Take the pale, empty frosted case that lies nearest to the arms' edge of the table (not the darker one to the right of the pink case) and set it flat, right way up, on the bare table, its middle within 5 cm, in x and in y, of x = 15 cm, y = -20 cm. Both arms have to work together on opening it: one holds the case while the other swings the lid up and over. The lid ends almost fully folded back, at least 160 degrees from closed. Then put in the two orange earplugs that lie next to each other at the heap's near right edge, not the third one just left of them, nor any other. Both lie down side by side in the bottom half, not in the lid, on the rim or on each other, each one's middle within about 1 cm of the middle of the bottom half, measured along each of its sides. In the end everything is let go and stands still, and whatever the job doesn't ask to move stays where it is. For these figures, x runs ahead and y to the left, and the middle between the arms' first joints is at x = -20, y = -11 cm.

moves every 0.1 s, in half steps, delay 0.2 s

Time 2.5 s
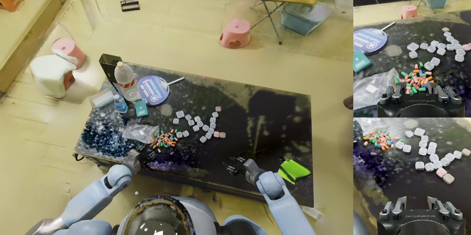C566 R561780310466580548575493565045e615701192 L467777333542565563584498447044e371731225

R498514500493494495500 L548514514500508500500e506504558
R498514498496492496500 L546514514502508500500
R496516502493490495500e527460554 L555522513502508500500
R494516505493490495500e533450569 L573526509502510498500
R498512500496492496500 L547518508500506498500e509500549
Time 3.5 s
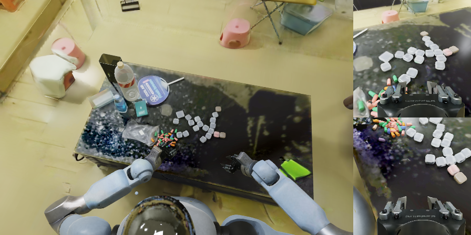C566 R558786312466587535564494577045e627685216 L496786338552562559576498435044e382739246

R496516500493492495500 L557524503504508498500e519498550
R496516504493490495500 L568530501506510497500
R500512504496492496500 L546522500504506498500
R500514502495492494500 L544526502502506498500
R496516502493492495500 L555528509504508498500e534506537
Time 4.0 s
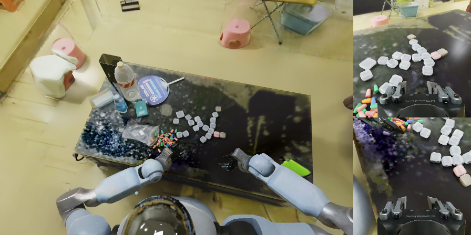C566 R557789313468590528557495582045e629672235 L511791338557558557572498430044e389742255

R496518502493490493500 L565532506502508498500e540508540
R502514500493494495500 L543526504
R500510500496494496500 L527526511502502500500
R498510500496494496500 L522528518
R496508500496494498500 L520528518
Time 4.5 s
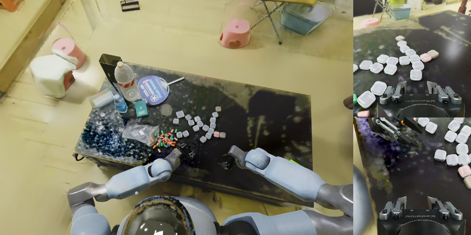C566 R556792314470593522552497585045e627664248 L522796340561556556569498427044e396744261

R498506502 L517522514e516496525
R500506502498498498500e489480531 L511518513e510494523
R500506500e487478533 L507514511
R502504502500496496500 L507512507
R502504500 L509510505
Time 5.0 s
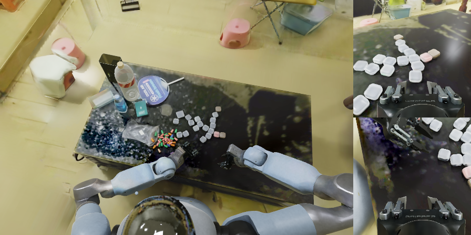C566 R555793314470594518549498587045e625661255 L527802343561556556569498427044e401744265

R500504502 L509510505500502500500
R500504500498498500500 L509508507
R498504500e490488521 L507508507
R500502502e490486519 L504506504
L502504502
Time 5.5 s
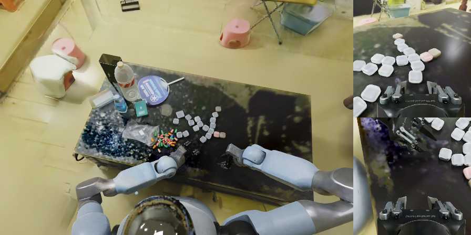C566 R555794314471594517547498588045e623659259 L528804345561556556568498427044e403745266

Le499494510
Le499494510
hold
hold
hold
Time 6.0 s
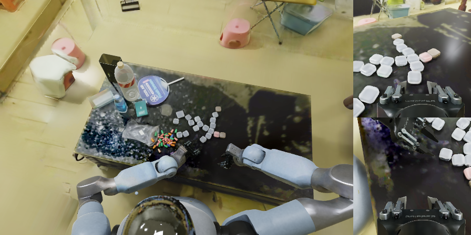C566 R555794314471594517547499588045e622657261 L529804345562556556568498427044e404744267

L503512510
L508520515
L511520513
L511516511
L511512509
L511510507
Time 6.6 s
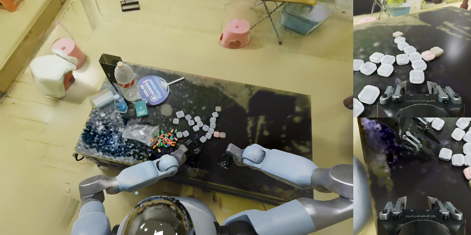C566 R555794314471594517547498588045e622657261 L530808348561556556568498427044e406745268

L511508507
L511506505
L509506505
L508506503
L508506503
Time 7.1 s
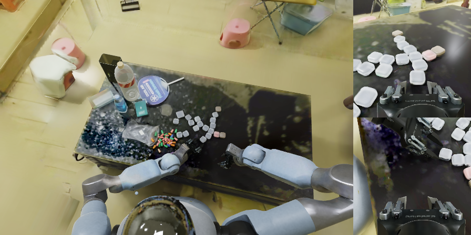C566 R555794314471594517547498588045e622657261 L532810350561556556568498427044e408745269

L506502501
L504500502
hold
L504498500
L504498498
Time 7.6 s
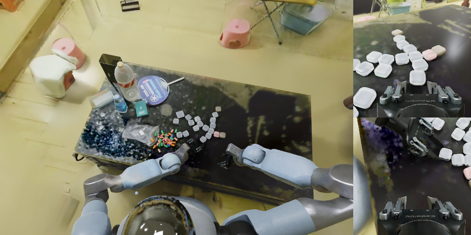C566 R555794314471594517547498588045e622657261 L533811351561556556568498427044e409746270

L504498498
L504498498
L504498498
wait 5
L500502500500500500495
L500502500500500500495
L500502500500500500495
L498502500500498500495
L498502500500498502495
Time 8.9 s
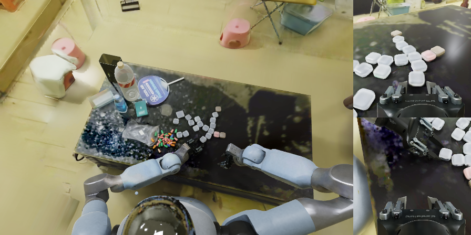C566 R555794314471594517547498588045e622657261 L533811350562556556568498427040e410746270

L498502500500500502495
L500500502500500500495
L498500502500500500495
L498500502500500500495
L498500502500500500495
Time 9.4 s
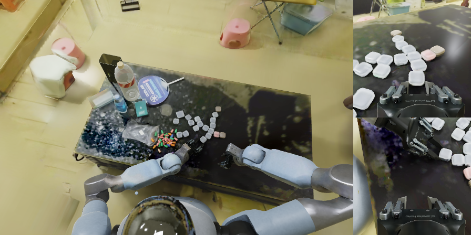C566 R555794314471594517547498588045e622657261 L533811350561556556568499427035e410746270

L496500502500500500508
L496500502
L496500504
L496500504
L496500502
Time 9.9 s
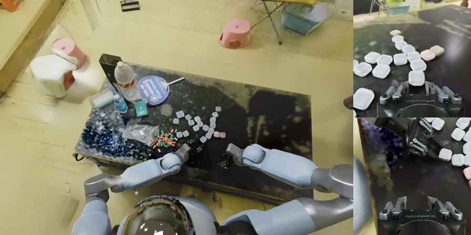C566 R555794314471594517547498588045e622657262 L533811350561556556568498427035e410746270

L496500502
L496500502
hold
L496500502
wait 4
R478502504498492496500 L493482495
R459504508497484492500 L487462489
R447504511499480492500 L475466472500516500500
R448508507497482494500 L466478459500530498500
R448508507497482492500 L448496459500536502500
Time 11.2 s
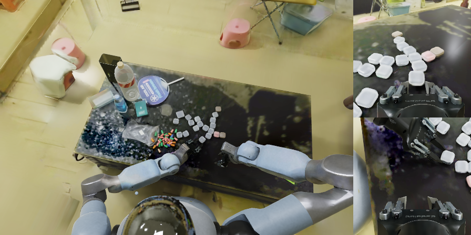C566 R550794316473595514540498591045e618655270 L531807348563556554566498425035e406744270

R451508511497480492500e443486576 L454498456502536502500
R447506509497480494500e439486574 L456496456502536500500
R451506511497480492500 L455500454500536500500
R449508509497482492500 L452502456500536502500e455464496
R447508509497482492500 L454502456502536502500e463468495
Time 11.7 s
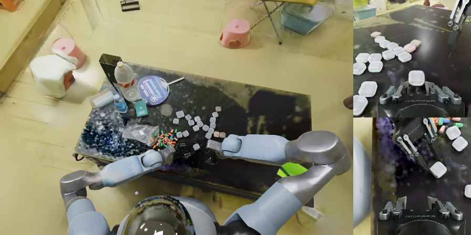C566 R538796319478597508524498597045e604652288 L521805336577556532540498408035e389732271

R444512505497480494500 L450504461500534500500
R444514503497482494500e423496556 L450504463500534502500
R468510501498490496500e441490538 L466506481500520502500
R472510501500490496500 L477514486500514502500
R472514501499490494500 L482520480500514500500
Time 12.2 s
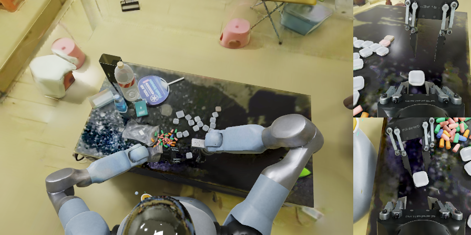C566 R525798321482598503509499600045e589652302 L510805325583556507510498401035e381724272

R462514498500490496500 L478524482500514502500
R480508498500494498500e460494520 L485518491500508502500
R484506498500496498500e459488516 L492512501
R486506501500494496500 L498510500
R484506500500494498500 L500512498
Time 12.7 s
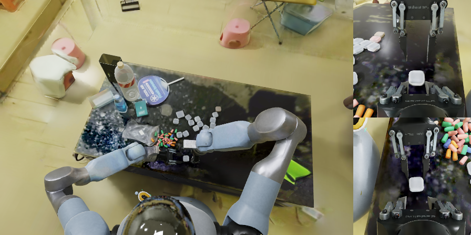C566 R518800321485599501502499600045e578652308 L507808322583556500501498400035e380723273

R486506497 L502510496
R488506497500496498500e469494511 L500512496
R488506499e465492511 L500510496
R490504501500496498500 L500510496
R492504501 L500510496
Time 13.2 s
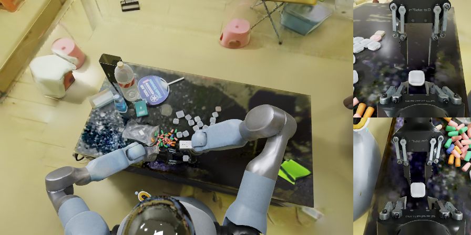C566 R514801321487599501498499600045e571651310 L507809323583556500500499400035e380723273

R494504499 L499510494
R496502496 L499508494
L500506496
L500504496
L502504496
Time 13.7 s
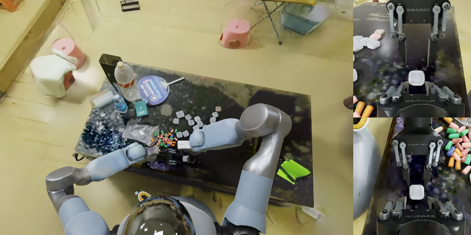C566 R513802321487599501497499600045e568650312 L507810322583556500500499400035e381723273

L502504496
L502504496
L500504496
L500504496
L500504498
L500504498
L500502498
L500502496
L500502496
L500502496
L500502496
L500502496
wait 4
R500510500501498494500
R500518500501498490500
R496520502501498492500
R499516506501500492500
R498508504
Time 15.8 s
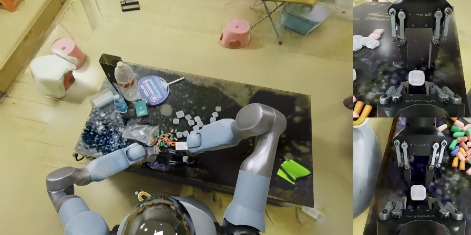C566 R513805320492600501495499600045e564652313 L507811322583556499500499400035e381724273

R497506506
R501510506
R500512504
R502510504
R503508506
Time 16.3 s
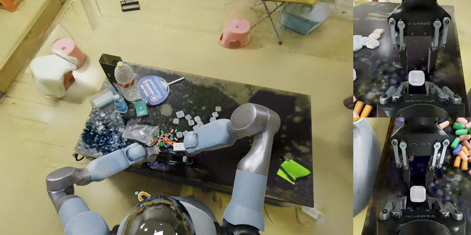C566 R512807320495600500496499600045e562654314 L507811322583556499500499400035e381724273

R503506506
R503504506
R503502506
R503500506
R502500504
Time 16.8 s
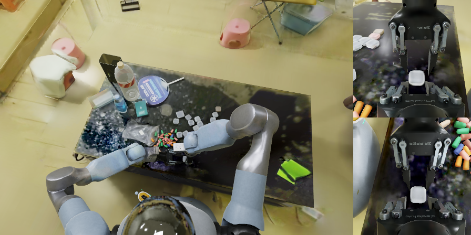C566 R512808320495600501496499600045e562655314 L507811322583556499500499400035e381724273

R502500504
R502500504
R502500504
R502500504
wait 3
R500500502500500500478
R500500502500500500478
R500500502500500500484
R500500502500500500489
R500500502500500500489
R500500500500500500489
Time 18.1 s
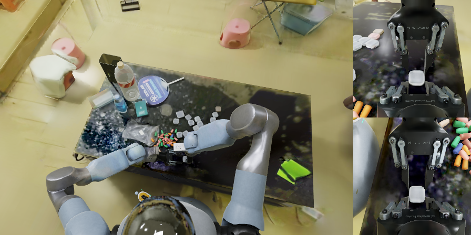C566 R513808321495600501496499600034e563656314 L507811322583556499500498400035e381724273

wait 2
R500498500500500516490
R502496500499500532490
R504496498498502538490
R502496498498502538490
R502496498498502538490
R502496500498502538490 L498504500
R502498500498502538490e575544463
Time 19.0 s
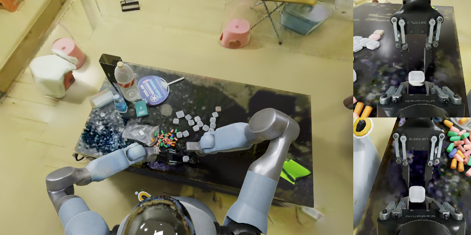C566 R513808321464593500495498600034e580659308 L507810322583556499500499400035e381724273

R504500500498502538490e571552463
R506500499498502538490
R506500501498502538490
R506502501498502538490
R506504501500502538490
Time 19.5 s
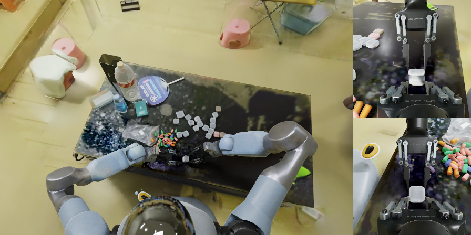C566 R513808321436577499496498600034e594669301 L506811322583556499500498400035e381724273

R506504501500502538490
R506504501497502536490
R506506501498500520490e514554479
R504506502e514526483
hold
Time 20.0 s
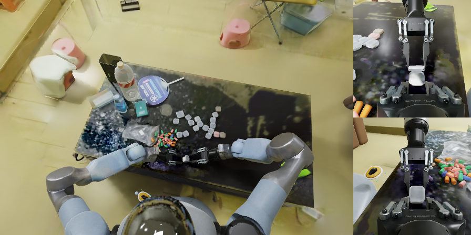C566 R514808321415552498497498600034e599684296 L507811322583556499500498400035e381724273

hold
hold
hold
R502502500500502500525
R502502500500502500525
R500500500500500500520
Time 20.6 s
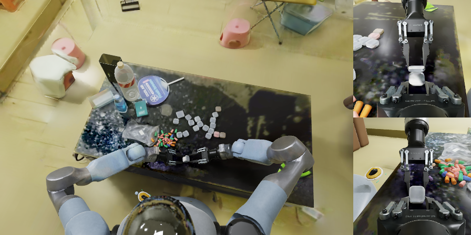C566 R514808321414551498497498600036e601687294 L507811322583556499500498400035e381724273

R498500498500500500505
hold
hold
hold
R496494498500500484500
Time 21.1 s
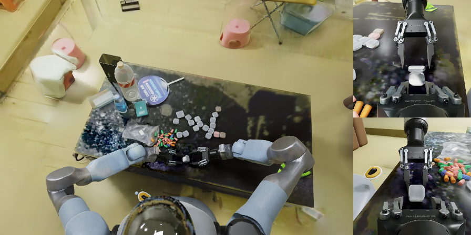C566 R514809321414552499497498600058e601686294 L507811322583556499500498400035e381724273

R496490498501500468500
R484472502503498464500
R478472496501498464500
R471474493501498464500
R469478493501498464500
R471482491500498462500e460454528
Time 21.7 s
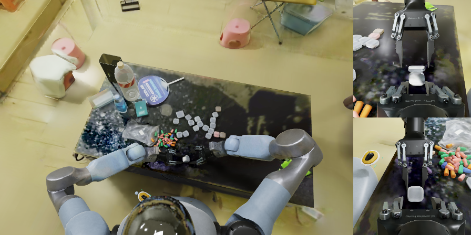C566 R514806322434575500498498600058e600672297 L507811322583556499500498400035e381724273

R471486493502496462500e453462531
R470486501503496464500
R473490507503498464500
R484496522503498464500
R489500531500498462500
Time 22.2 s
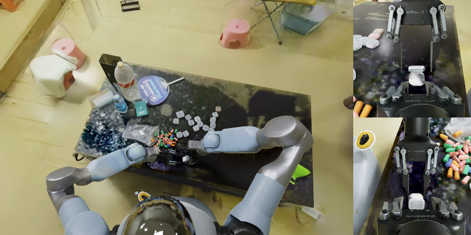C566 R509804322465594500497499600058e588662305 L507811322583556499500498400035e381724273

R503502534502500478500
R511498527
R533498513e494472497
R535490509e495464494
R541494506
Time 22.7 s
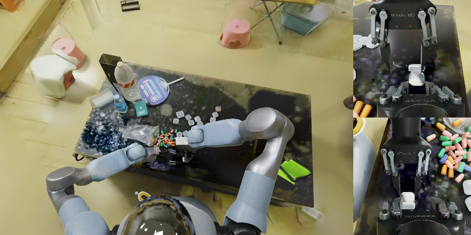C566 R510803326483599500496499600058e575658311 L507811322583556499500498400035e381724273

R540502500
R538512498
R528514499
R520514500
R514516501
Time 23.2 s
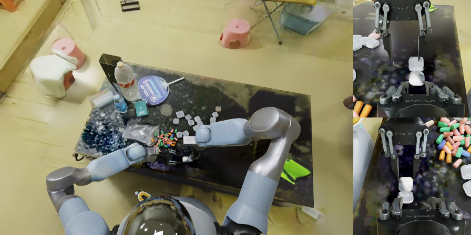C566 R518804327484599501496498600058e576655309 L507811322583556499500498400035e381724273

R510514501
R508514501
R506512501
R504512502
R504512502
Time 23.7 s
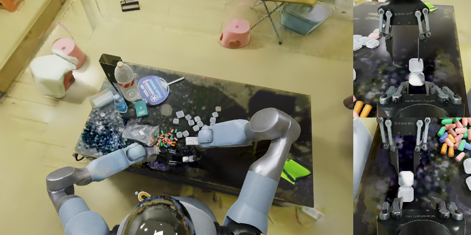C566 R521807327484599501496499600058e577657309 L507811322583556499500498400035e381724273

R504514502
R502510502
R502506500
hold
hold
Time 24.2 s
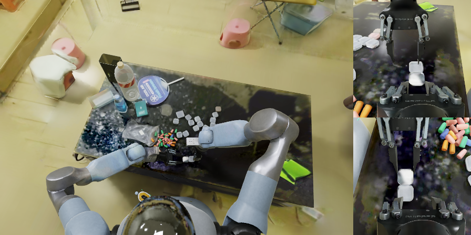C566 R522809327484599501496499600058e577658310 L507811322583556499500498400035e381724273

hold
R500484500500500500461 L500500500500500500515
R500466500500500500461 L500500500500500500515
R479462512500506500471 L486486499500500500511
R458468522500510502490 L472472499
R444482527500510504500 L453460496
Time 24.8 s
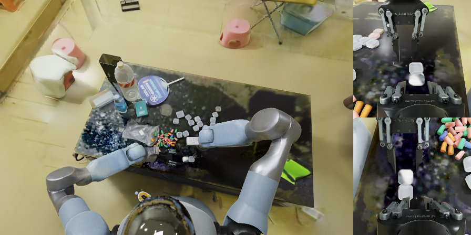C566 R522806328484599501497499600025e577656309 L506811322583556499500498400048e380723272

R447494533502512502500 L445456493
R451502529500512502500 L443458491
R450502525500512502500 L445460489
R455502528500512502500e461506516 L444460485e460472460
R454502524500510502500e457502514 L443462487e464474457
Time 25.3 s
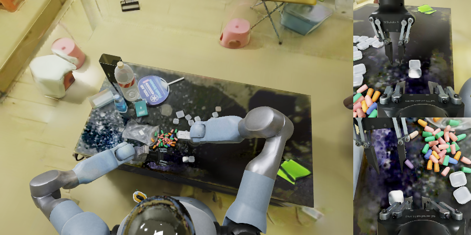C566 R510803334483599503507499600020e572657312 L493802320583556500501498400049e371715267

R472500521502506502500 L463474491
R477500516500506502500 L471480491
R475502512500506502500 L473482487
R473500513500506502500 L469484491
R479500508e478498506 L477484494
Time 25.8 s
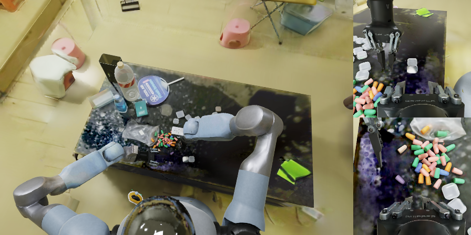C566 R502804338482598504514498599020e566659314 L482795318583556500500499400049e364709259

R483500510500504500500e476496506 L483486496
R489498509 L486488497
R493498511 L490490497
R491498507500502500500 L492490497
R488498505 L492492497
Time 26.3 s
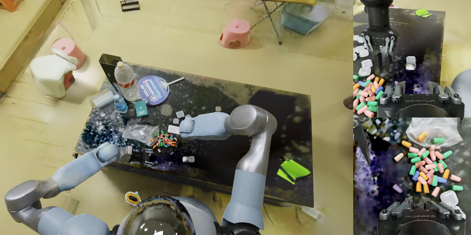C566 R497804340482598505517499598020e562660315 L476792317583556500500498400049e361706256

R488500503500502502500 L492492497
R488500503 L492492497
R492498503 L496494498
R494498503 L498496500
R496498500
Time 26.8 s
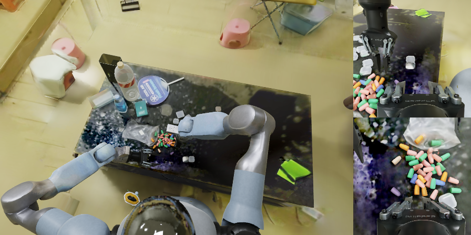C566 R496805341482598505519498598020e561660316 L474791317583556500500499400049e360704255

R496498498
R496498498
R496498498
R496498498
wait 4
R492508501
R488514501
R488518501
R492514503
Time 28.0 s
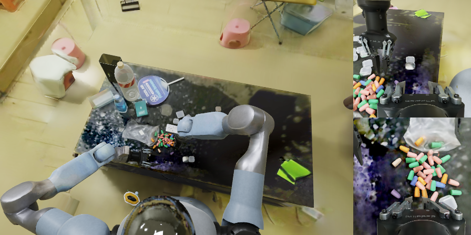C566 R494805341481598505518499598020e560661316 L474790316583556499500498400049e359704255

R494512503
R496512504
R498514504
R498510504
R500508504
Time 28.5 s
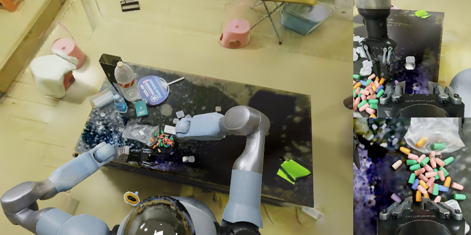C566 R492808341481598505519499598020e558664317 L474790316583556499500498400049e359704255

R502508504
R502506502
R502504502
R502502504
R502502504
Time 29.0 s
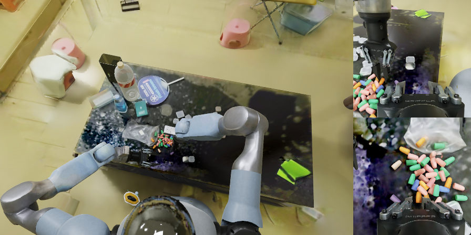C566 R492810341481598505519499598020e558665317 L474790316583556499500498400049e359704255

R502502502
R502502502
R502502502
R502502502
R504502502
R504502502
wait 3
R502502500500500500486
R502502500500500500486
R502502502500500500491
R500500502
hold
hold
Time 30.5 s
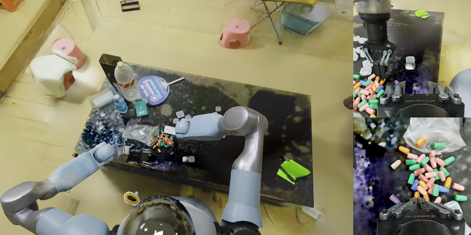C566 R492810341481598505518499598004e558665317 L474790316583556499500498400049e359704255

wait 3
R514492495
R527484491
R544472480
R551466469500496500500
R543472468
R536486454500488500500
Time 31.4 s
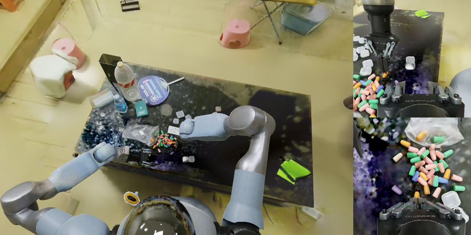C566 R498806339481598505518498598004e563662315 L474790317583556499500498400049e359704255

R531498445500482500500
R533502443498482498500
R519500464500490500500
R513500473500492500500
R515502472500490500500
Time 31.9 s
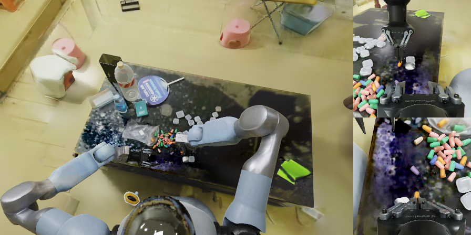C566 R507804328481598503507498600004e569656312 L474790317583556499500498400049e359704255

R515502472500490500500
R514500475500492500500
R510500481
R509500485500496500500
R507500487500496500500
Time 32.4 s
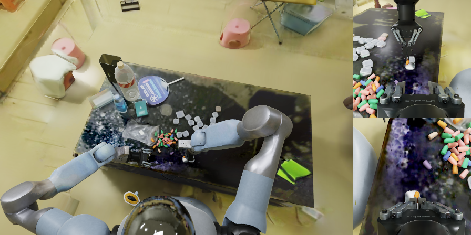C566 R510805322481598502500498600004e571654312 L474790317583556499500498400049e359704255

R505498489500496500500
R507500489500496500500
R507500489500496500500
R505500491
R502498496
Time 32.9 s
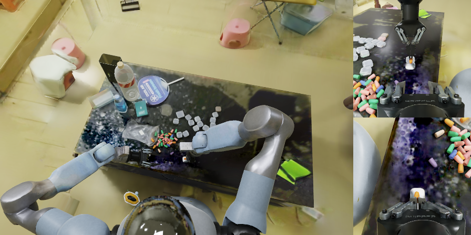C566 R512805320481598501496498600004e571654311 L474790317583556499500498400049e359704255

hold
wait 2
R496506500
R494512501
R492516501
R490512501
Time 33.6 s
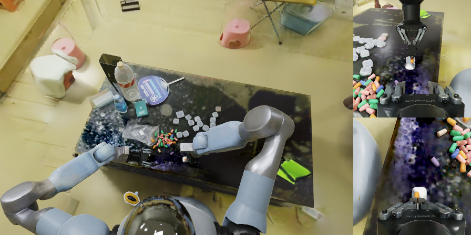C566 R512806319481598501496498600004e572654311 L474790317583556499500498400049e359704255

R492506501
R494508501
R496512500
R496510500
R498508500
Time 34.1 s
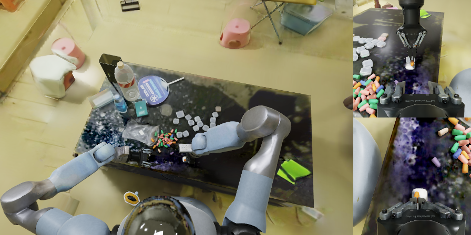C566 R511808319481598501496498600004e570656312 L474790317583556499500498400049e359704255

R498506502
R498504500
hold
hold
hold
